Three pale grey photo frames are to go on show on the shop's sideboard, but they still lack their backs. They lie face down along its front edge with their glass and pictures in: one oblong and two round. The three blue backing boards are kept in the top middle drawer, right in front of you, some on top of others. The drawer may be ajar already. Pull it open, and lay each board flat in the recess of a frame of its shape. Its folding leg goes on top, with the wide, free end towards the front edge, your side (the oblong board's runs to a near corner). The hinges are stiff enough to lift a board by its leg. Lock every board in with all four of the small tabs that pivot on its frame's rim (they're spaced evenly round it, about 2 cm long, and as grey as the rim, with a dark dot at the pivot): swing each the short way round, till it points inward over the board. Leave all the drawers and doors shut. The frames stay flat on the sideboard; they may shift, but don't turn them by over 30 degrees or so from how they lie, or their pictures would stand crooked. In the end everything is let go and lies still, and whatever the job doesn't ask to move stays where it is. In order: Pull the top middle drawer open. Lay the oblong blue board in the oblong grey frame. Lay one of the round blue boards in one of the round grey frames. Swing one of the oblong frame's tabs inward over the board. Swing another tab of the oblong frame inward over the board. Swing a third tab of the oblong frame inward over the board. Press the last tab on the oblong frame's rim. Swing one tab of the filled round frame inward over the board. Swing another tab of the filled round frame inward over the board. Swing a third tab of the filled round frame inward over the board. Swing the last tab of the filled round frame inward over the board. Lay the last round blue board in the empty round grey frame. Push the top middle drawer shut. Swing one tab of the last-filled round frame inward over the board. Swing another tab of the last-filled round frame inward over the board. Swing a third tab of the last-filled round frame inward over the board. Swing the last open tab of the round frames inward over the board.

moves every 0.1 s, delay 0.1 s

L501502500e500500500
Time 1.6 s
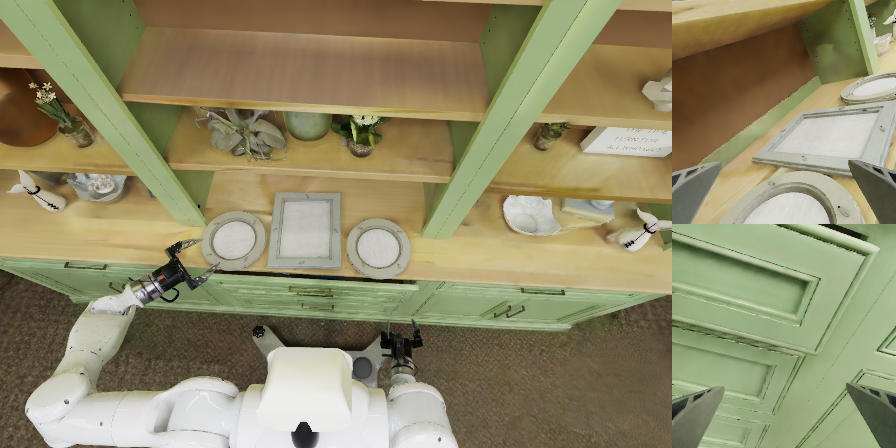C563 R563826314512543589595470501087e568732197 L403747352576511564556539427086e368691244

L504506500499501501500e500499501
L508512500497501503500e500499502
L511518499496501505500e500497502
L515523497495502506500e500496503
L516529496495502508500e500496504
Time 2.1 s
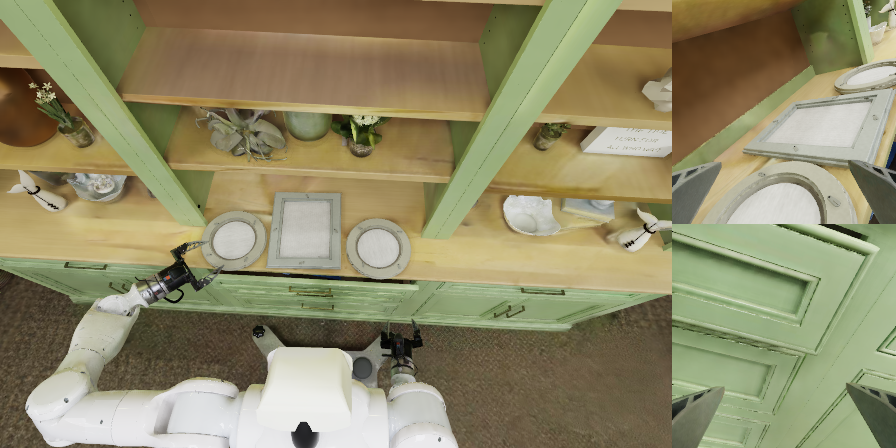C563 R563826314512543589595470501087e568732197 L407755351576519562552538424086e368691245

L516530496495502510500e500495504
L516532493496503512500e499495504
L514532492497503513500e499494503
L512533490498503514500e499494503
L510530489500504515500e499493502
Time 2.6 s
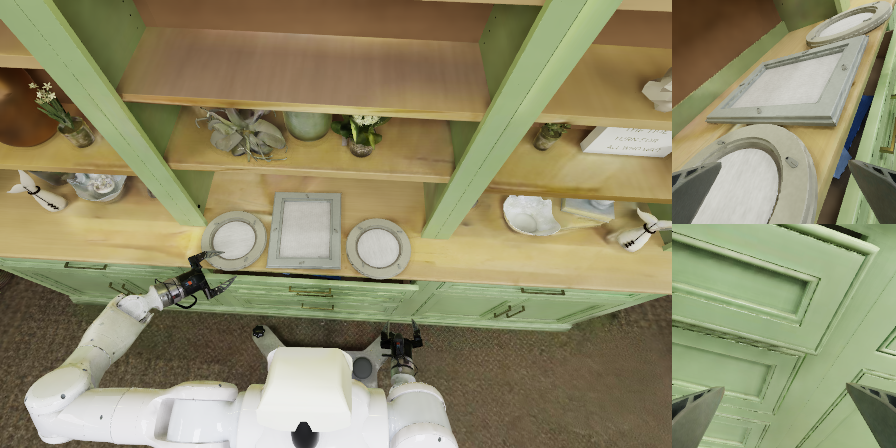C563 R563826314512543589595470501087e568732197 L414772348572539558540545420086e368688246

L508527489503504515500e499492501
L507522490505504515500e499492500
L508518488507505515500e499491499
L509511489509505514500e499492498
L511507489510506512500e500493497
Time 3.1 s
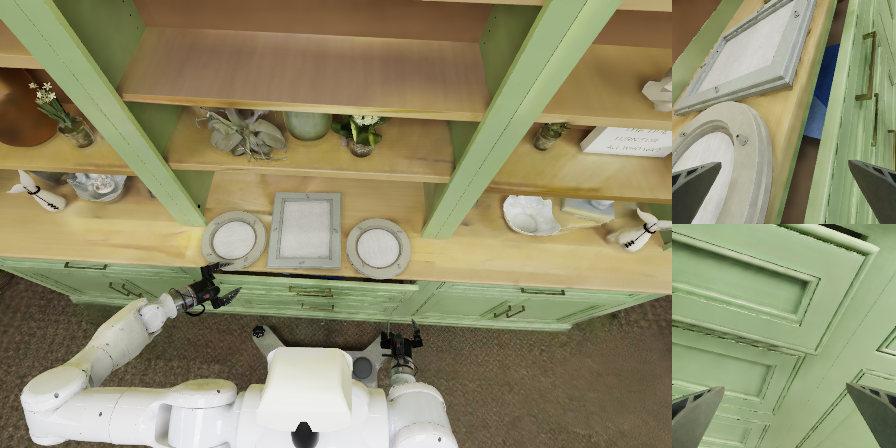C563 R563826314512543589595470501087e568732197 L417783343563551558520562424086e367685246

L513502488511506510500e500495496
L515499488511506508500e500496494
L518494488511507506500e500497493
L519489490512507504500e500499492
L519488490511506503500e500500492
